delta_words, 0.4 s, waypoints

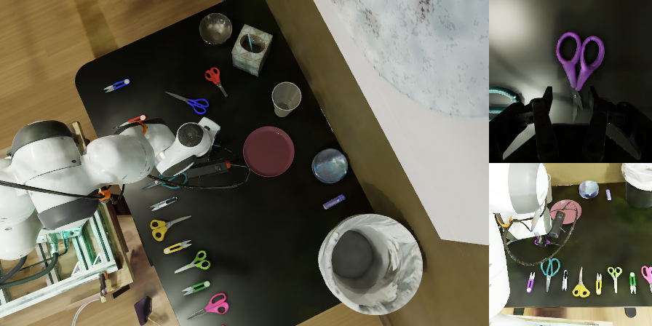R -159 1378 216, -1 100 0, 98 0 21, 54. Camera 1414, -1 99 13, 100 1 0

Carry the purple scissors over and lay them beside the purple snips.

R right 8 down 21 near 3 tipright 1 close 1
